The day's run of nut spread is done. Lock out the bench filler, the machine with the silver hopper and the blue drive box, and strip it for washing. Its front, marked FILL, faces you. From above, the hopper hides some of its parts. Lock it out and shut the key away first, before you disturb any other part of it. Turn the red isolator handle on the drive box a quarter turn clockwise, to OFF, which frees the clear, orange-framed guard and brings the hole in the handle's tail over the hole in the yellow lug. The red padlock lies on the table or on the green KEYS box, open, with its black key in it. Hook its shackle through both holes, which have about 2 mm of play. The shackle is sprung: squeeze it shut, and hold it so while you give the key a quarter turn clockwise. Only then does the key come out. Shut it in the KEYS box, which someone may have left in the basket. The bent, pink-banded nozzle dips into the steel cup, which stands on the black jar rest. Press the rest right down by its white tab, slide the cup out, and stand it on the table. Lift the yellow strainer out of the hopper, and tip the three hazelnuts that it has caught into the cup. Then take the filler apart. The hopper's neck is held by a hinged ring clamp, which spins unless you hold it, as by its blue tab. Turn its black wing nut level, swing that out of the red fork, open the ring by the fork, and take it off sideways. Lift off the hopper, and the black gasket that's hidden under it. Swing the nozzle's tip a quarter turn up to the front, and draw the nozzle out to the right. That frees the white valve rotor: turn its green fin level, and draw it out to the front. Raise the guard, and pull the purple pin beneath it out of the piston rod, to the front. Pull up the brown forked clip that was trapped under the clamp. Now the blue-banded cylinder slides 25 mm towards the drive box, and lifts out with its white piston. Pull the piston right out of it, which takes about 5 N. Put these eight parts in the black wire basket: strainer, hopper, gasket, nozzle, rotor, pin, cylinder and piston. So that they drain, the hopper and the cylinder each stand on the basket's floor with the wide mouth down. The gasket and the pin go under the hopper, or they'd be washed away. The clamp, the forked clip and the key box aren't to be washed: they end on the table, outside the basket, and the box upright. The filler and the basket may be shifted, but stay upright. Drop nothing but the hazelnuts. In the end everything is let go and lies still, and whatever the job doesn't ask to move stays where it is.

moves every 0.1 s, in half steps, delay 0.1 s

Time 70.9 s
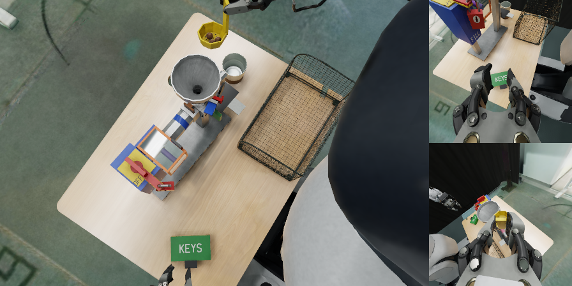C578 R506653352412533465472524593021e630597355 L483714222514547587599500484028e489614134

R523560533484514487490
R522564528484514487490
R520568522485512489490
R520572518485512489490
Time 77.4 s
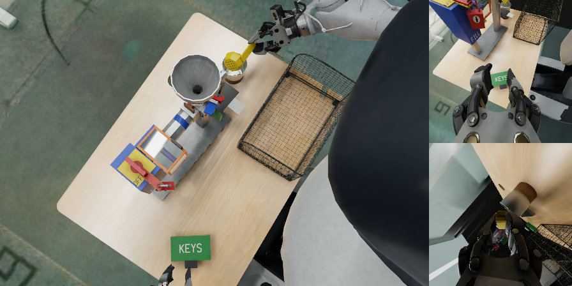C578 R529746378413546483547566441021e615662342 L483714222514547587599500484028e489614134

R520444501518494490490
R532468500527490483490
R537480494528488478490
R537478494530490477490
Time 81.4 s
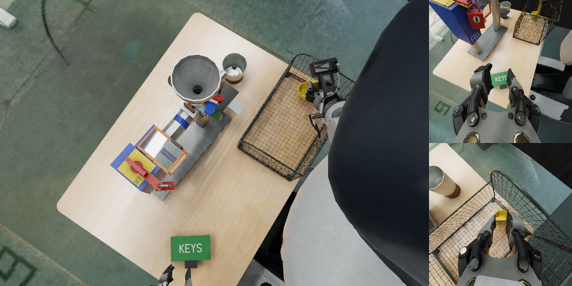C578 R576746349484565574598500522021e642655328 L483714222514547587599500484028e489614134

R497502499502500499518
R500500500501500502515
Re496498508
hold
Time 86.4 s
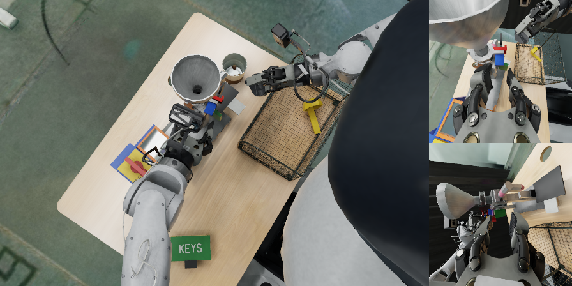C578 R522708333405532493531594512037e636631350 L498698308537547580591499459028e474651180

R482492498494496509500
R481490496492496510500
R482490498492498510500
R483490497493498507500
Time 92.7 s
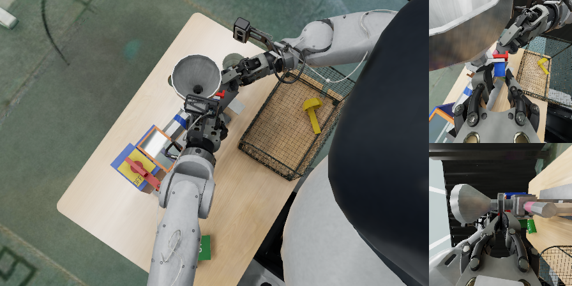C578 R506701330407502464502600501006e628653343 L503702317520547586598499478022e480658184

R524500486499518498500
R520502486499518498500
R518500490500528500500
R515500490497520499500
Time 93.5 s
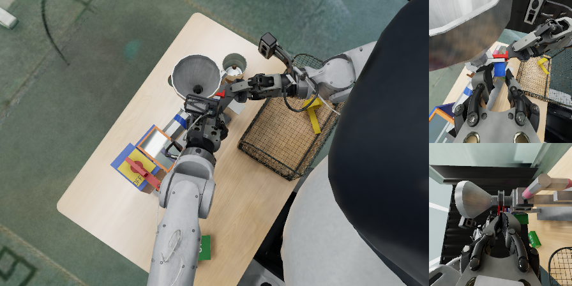C578 R511701326400502495502600501005e637651337 L503702317520547586598499478022e480658184

R511502488500522500500
R511502485497522499500
R509502489497514499500
R506502491497504499529e511506480 L496502501
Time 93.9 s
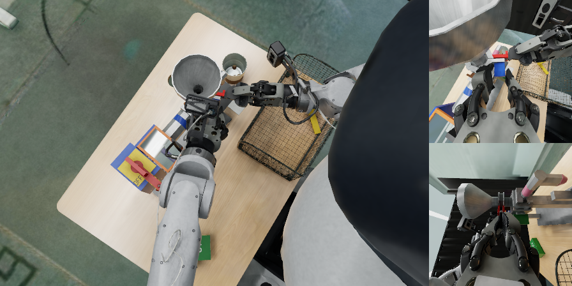C578 R512701325401502510502600500005e640654332 L503702317520547586597499478022e480658184

R505502494500500500529e506502488 L496502501
R503500498500500500521
R500500500500500500505
hold
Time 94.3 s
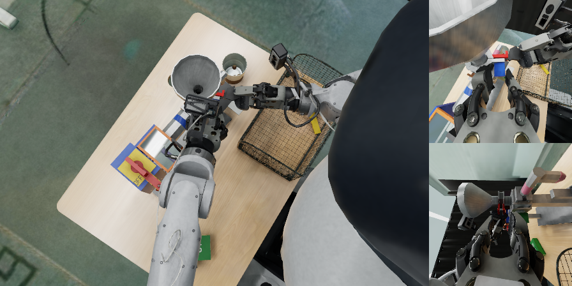C578 R513701324401502511502600500033e640655330 L503702317520547586598500478022e480658184

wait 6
R483500500499504498500
R464500501499506498500
R457494501500506500500
R458494502500506500500
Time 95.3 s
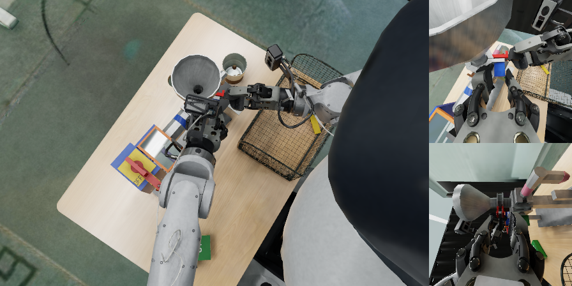C578 R509701324401504513504600500033e639657329 L503702317520547586598500478022e480658184

R468498503
R475498503
R487500502500500500494
R494500502500500500494
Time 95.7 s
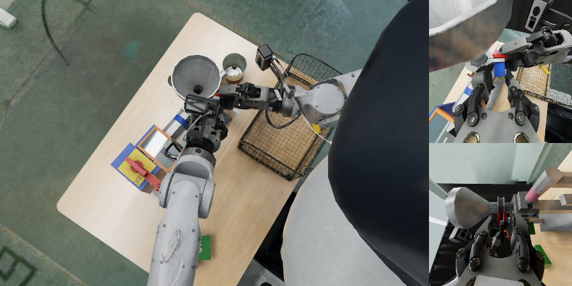C578 R503701325401504515504600500033e636661327 L503702317520547586598500478022e480658184

R500502500500500500487
R500502500500500500487
R502502499500500500487
R499498498500500500489
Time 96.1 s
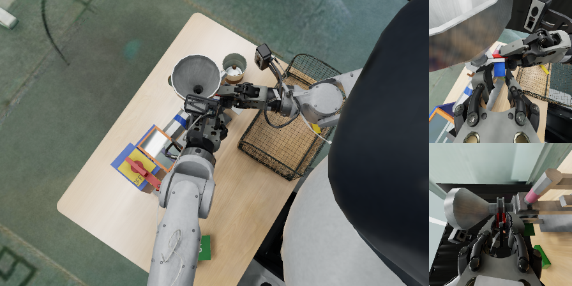C578 R503701325401504515504600500020e635662327 L503702317520547586598500478022e480658184

R499498498500500500494
R499498498500500500494
R498498521501490497494
R493498543498482494504
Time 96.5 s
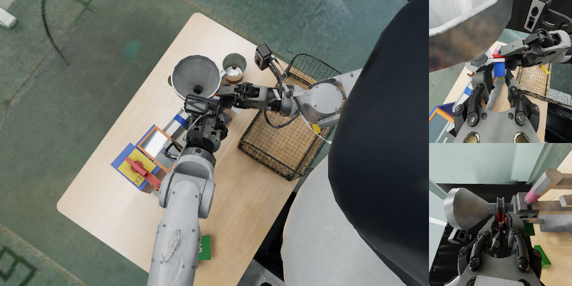C578 R503701325401505514505600499020e635661328 L503702317520547586598500478022e480658184

R484498562502480492500
R477498569504482492500
R469496568505482494500
R464496564505482494500 L504498499
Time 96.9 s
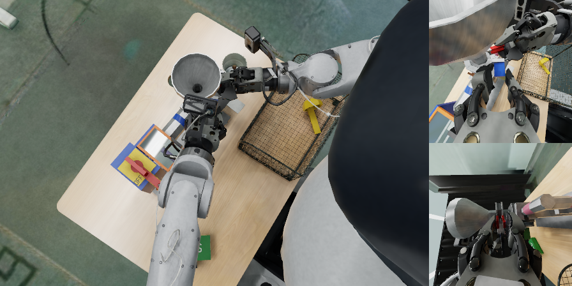C578 R500702333401510498510599499020e632657336 L502702317519547586598500479022e480658184

R454496553503482493500 L504498499
R450494547503480493500 L504498499
R445494533503480493500 L504498499
R441494526503480493500e440526508 L504498499
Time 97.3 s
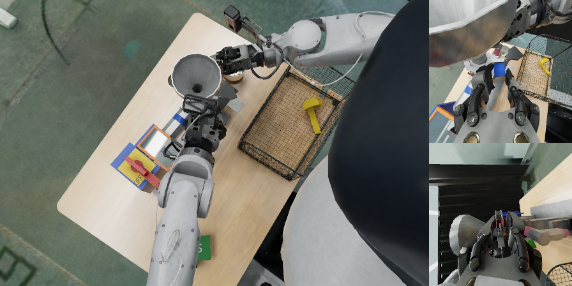C578 R492702342403516483516599503021e624657342 L502702317519547586598500479022e480658184

R443494515502482496500e439526503 L504500499
R449494506501486497500 L504500499
R458494502501488497500 L504498499
R473494499502494499500 L504498499
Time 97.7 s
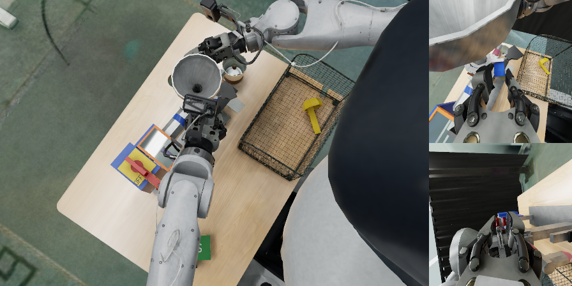C578 R483702346406521472520598506021e614661343 L502702317519547586598500479022e480658184

R478494496 L504498499
R478494493500498500500 L504500499
R477494491 L504500499
R479494490 L504498499
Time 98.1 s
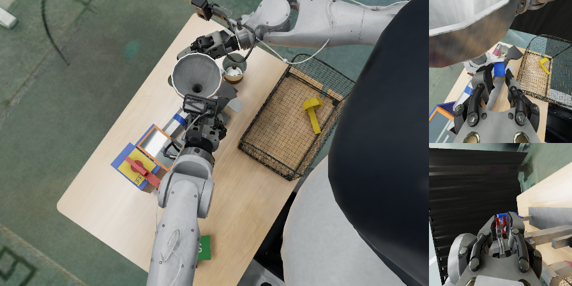C578 R479702346407522470521597507021e609662344 L502702317519547586598500479022e480658184

R482494491500498500500 L504498499
R482494491 L504498499
R480494489 L504498499
R484494491 L504498499
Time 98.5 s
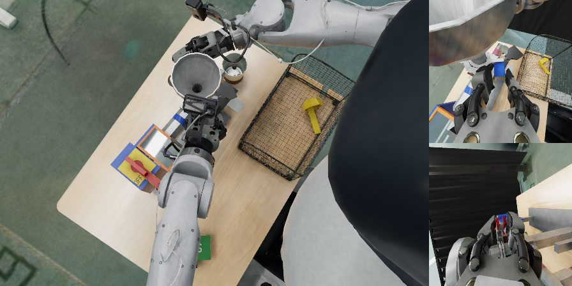C578 R476703345408524470522597508021e607662344 L502702317519547586598500479022e480658184

R490492492 L504498499
R495492493 L504498499
R495494493 L504498499
R495494493 L504498499
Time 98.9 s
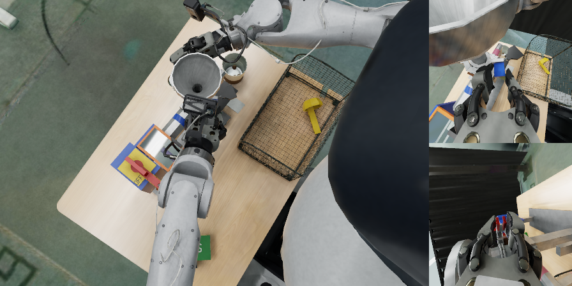C578 R475702345408523470522597508021e606663344 L502702317519547586598500479022e480658184

R495494493 L504498499
R497494495 L506498501
R497494495 L504500502
R497494495 L504500502
R497494495 L504500502
R497494495 L504500502
R498494497 L503500501
R499496496 L503500501
R499496496 L504498502
R499496496 L504498502
R499496496 L503500501
R499496496 L503500501
R501496497 L504498502
L504498502
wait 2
R501498497500498500514
R501498497500498500514
R501502502501500497510
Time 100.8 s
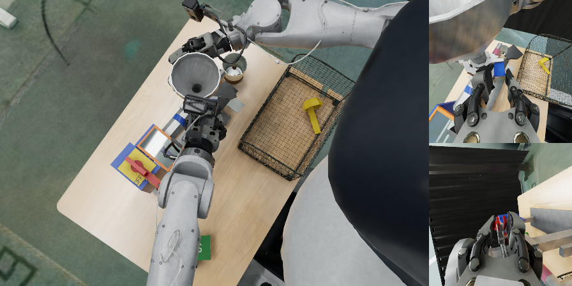C578 R474701344408522469521598508028e605663343 L502702317519547586598500479023e480658184

R503508508 L504498502
R504508509
R504510509
R504510509
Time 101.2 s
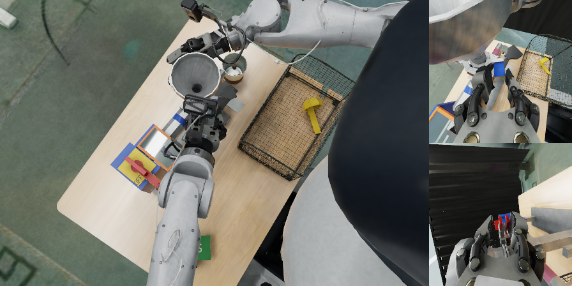C578 R474700343408522468521597508034e606662344 L502702317519547586598500478023e480658184

R530510518
R555512527
R574512534
R580512535
R554512526
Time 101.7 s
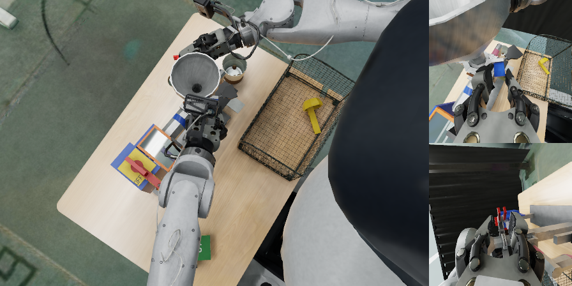C578 R483700346408521468520598507034e613659345 L502702317519547586598500478023e480658184

R554508526 L497498485
R564498529 L494498470
R562502530 L494498470
R536508521 L492488464
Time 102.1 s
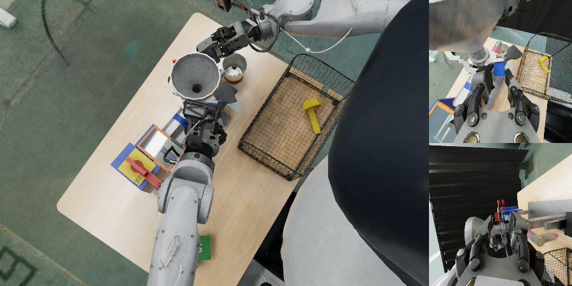C578 R493698350408521468520598507034e620654347 L502702313519548586598500478023e480657181

R515510511 L490476454
R507510510e504504495 L486470441
R506510508e503506493 L490468444
R506510508 L494474456
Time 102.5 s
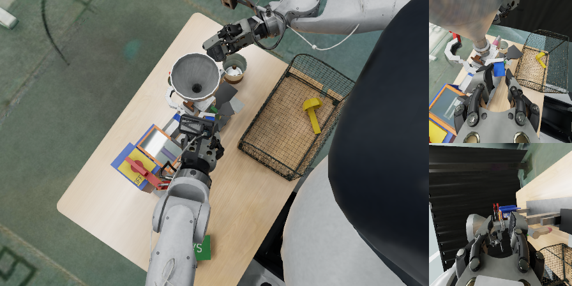C578 R496698350408522468521598508034e623652347 L500699303519548586598500478023e479653172

R506510508 L495478465
R506510508 L497482468
R506510508 L499486474
R506512508 L498488480
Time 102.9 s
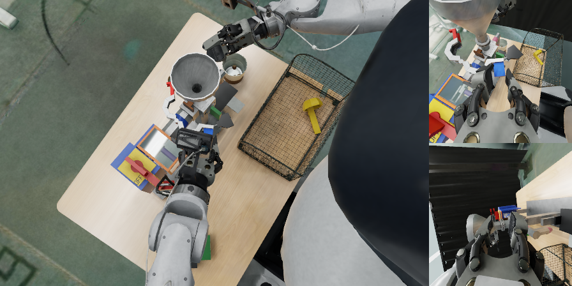C578 R496698350408522469521598507034e623652346 L499695296519548586598500478023e478649164

R506510508 L499488484
R505506507 L497490485
R502504506 L498490487
R502504506 L498490487
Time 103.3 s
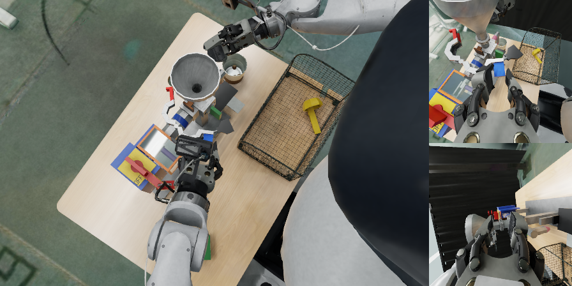C578 R496699351408523469522597508034e623652346 L499694293519548586598500478023e479647161

R502504506 L499490488e509498484
R502504503 L499492491e508500487
R502502503 L499496496
R501502504
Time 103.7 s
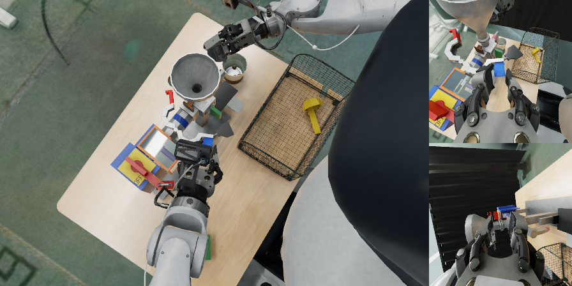C578 R496699351408523469522597508034e623652346 L499693291519547586598499478023e480646158

R501504504
R502504506
R502504506
R501504504
R501502504
R502502503
R502504503
R502502503
R501502504
R501504504
R501504504
R501504504 L488500472501500502490
R501504504 L477502445502500506490
R502504503 L467506431500500507490
R502502503 L468504432502500506490
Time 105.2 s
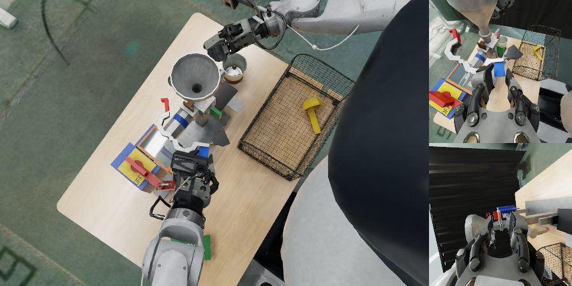C578 R496699351408523469522597508034e623652346 L496693284518547586598502478023e481641153

L463504433505498507490
L463506433503498505490
L460508435502498506490
L454510440503496508490
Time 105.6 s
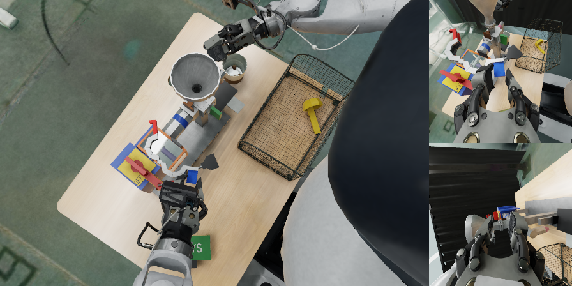C578 R496699351408523469522597508034e623652346 L490693271516545588597507478023e483631143

L452512438502496506490
L452518441503494505490
L449520443503494505490
L449524443501494504490
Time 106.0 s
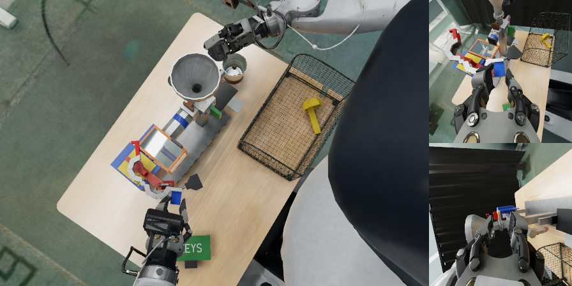C578 R496699351408523469522597508034e623652346 L481694259512542590597512481023e485623138

L448530446499492503490
L449536450499490503490
L450540452499490503490
L452548458498488501490
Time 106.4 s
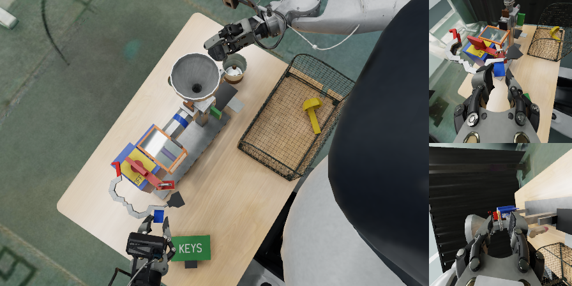C578 R496699351408524469522597508034e623652346 L471699250506542591598515486023e486621137

L456558465497486499490
L463560472496486498490
L474568479492484496490
L481574486491484494490e508546509
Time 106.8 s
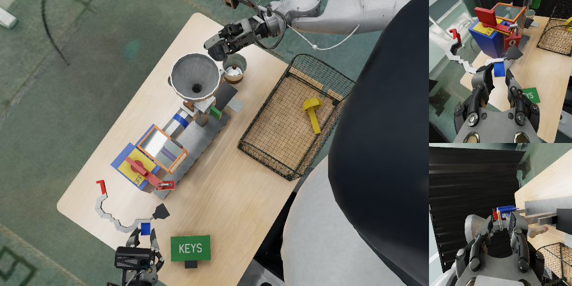C578 R496699351408524469522597508034e623652346 L462710243498544590599515495022e486624138

L490576492490484492490e512552511
L494574499490484492490
L501576504489484491490
L505576507489486491490
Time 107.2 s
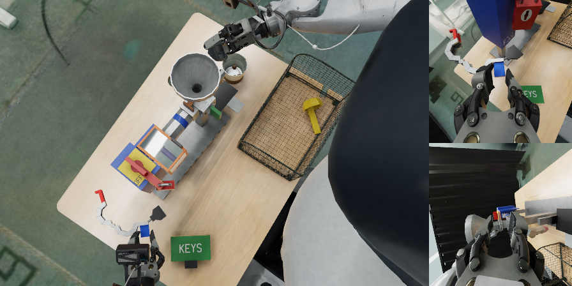C578 R496699351408524469522597508034e623652346 L460725242490551586599510505022e488633140

L513576508489486491490
L517576510486486490490
L522576511486488490490
L522572514488488489490
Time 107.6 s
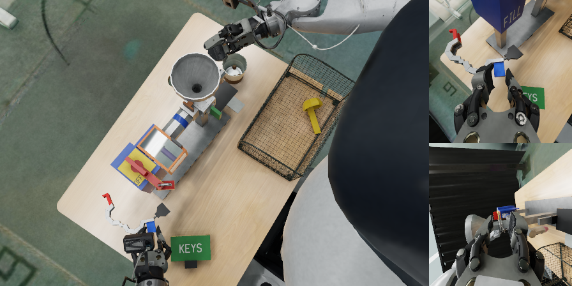C578 R496699351408524469522597508034e623652346 L461740244486559579599505514022e489642145

L524572513488488489490
L521564512489490491490
L515542507494494495490
L507534503
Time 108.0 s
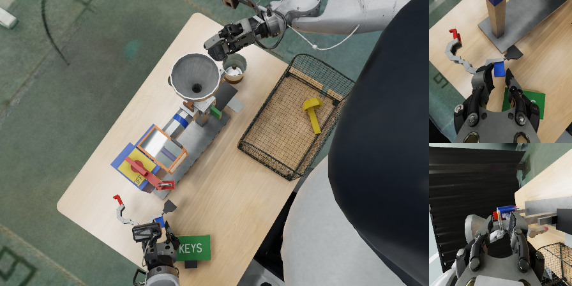C578 R496699351408524469522597508034e623652346 L465752246484566573598500521022e491650150

L502536499
L504536499
L504530502
L501524502
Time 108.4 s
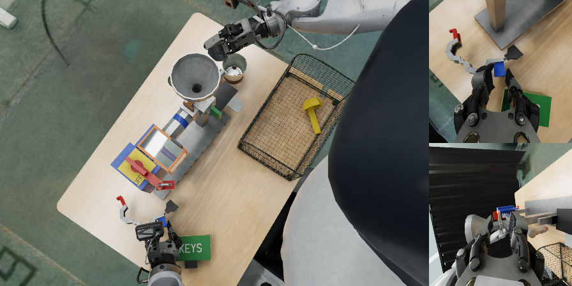C578 R496699351408524469522597508034e623652346 L465759246484567573598500522022e492654153

L501516502
L501514502
L502514503
L502516503
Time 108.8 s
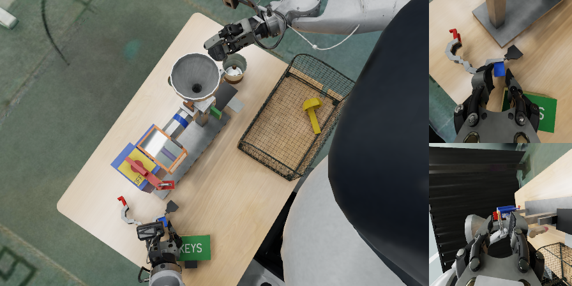C578 R496699351408524469522597508034e623652346 L465762246484567573598500522022e493656155

L501516502
L501510502
L501504502500500500514
L502502503500500500512
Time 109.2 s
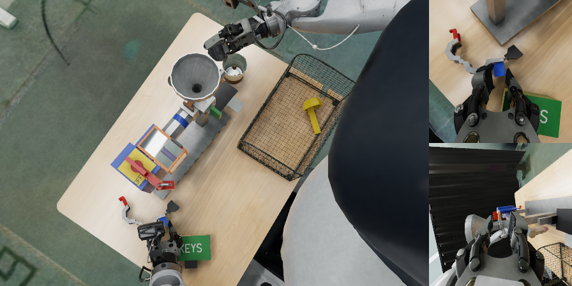C578 R496699351408524469522597508034e623652346 L465764246484567573598500522023e493658157

L501502502500500500510
hold
hold
hold
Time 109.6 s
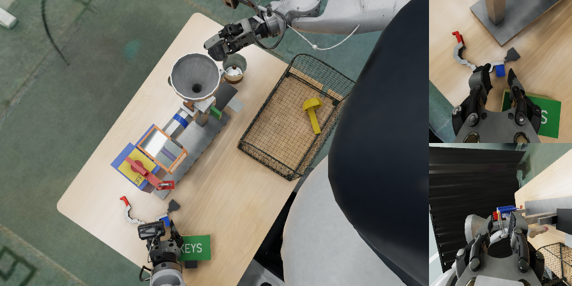C578 R496699351408524469522597508034e623652346 L466764246484567573598500522033e493657156

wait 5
L501462502
L499422503500502500500
L497394507498514501500
L495390511497522502500
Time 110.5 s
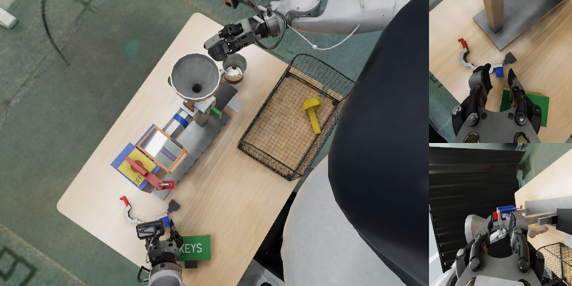C578 R496699351408524469522597508034e623652346 L466755247486567572598500520033e491652152

L495384521498526504500
L498384526498526504500
L500384532498524504500
L501384536498522504500
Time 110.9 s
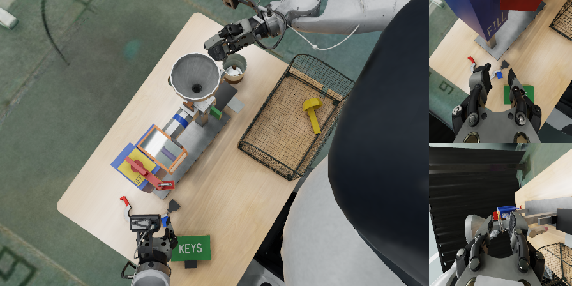C578 R496699351408524469522597508034e623652346 L467734250498569572600501502033e486640146

L507388541498520504496e490470490
L507390546499520506500e492478496
L511392551501518504495
L510394554501516504500
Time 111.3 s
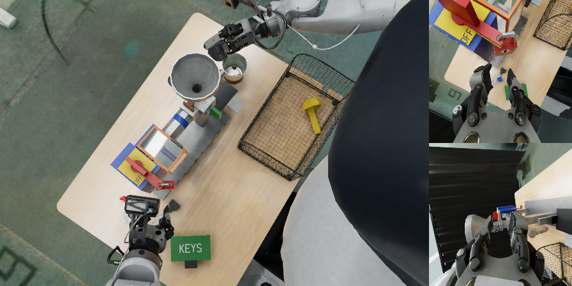C578 R496699351408524469522597508034e623652346 L469713258506571570599503488029e483634145

L513398561498514504500
L516402569498514504500
L520404578501514504500
L517410581501512504500
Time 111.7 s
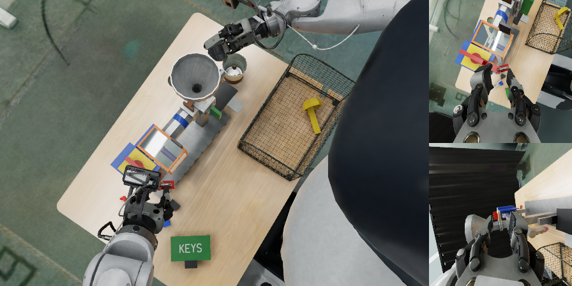C578 R496699351408524469522597508034e623652346 L472694270512573567598504479028e478634151

L519418587499510503500
L518422592499508503500
L515440585e474530593
L512454574498504501500e483526585
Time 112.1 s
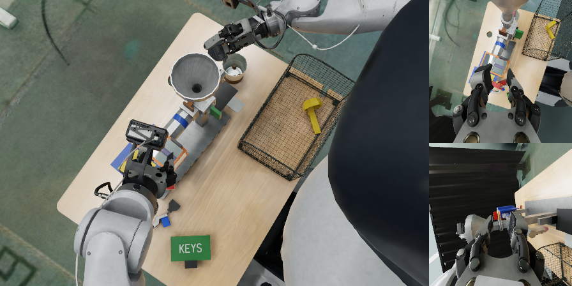C578 R496699351408524469522597508034e623652346 L476679286515574565596505473028e472639166

L511464568
L503472544
L505482543498502501500
L507486556
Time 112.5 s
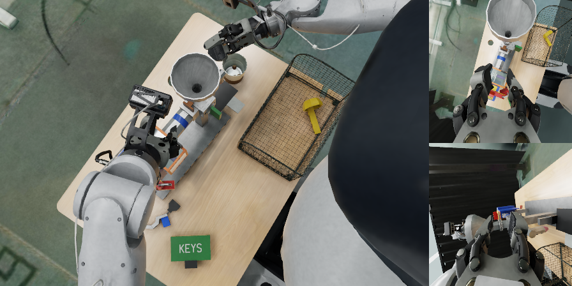C578 R496699351408524469522597508034e623652346 L478673298515575564596505472028e469642180

L514478573497502499500
L506486544
L503492544497500499500
L504496558496500498500
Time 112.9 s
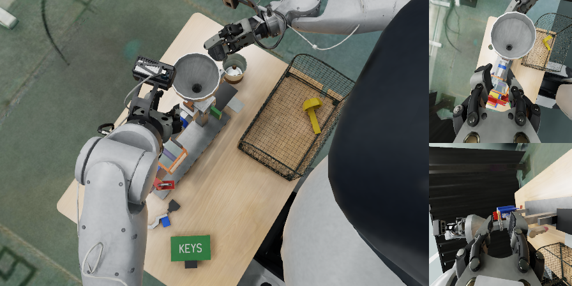C578 R496699351408524469522597508034e623652346 L479670309516576563596504471028e467642193

L509492569496502498500
L503494544
L502498535497500499500
L501504533
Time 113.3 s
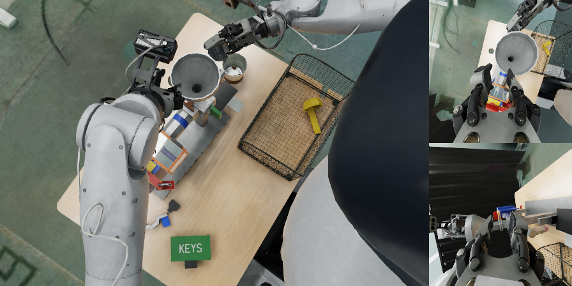C578 R496699351408524469522597508034e623652346 L480669320517577561596502471028e468640204

L504502534497500499500
L502502528
L500500522
L501502516497500499500e497482517
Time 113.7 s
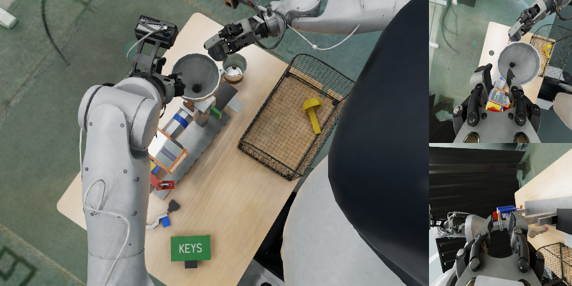C578 R496699351408524469522597508034e623652346 L481670326517578560596501471028e469639211

L500502514e496482515
L499500516
L500500514
L503500515
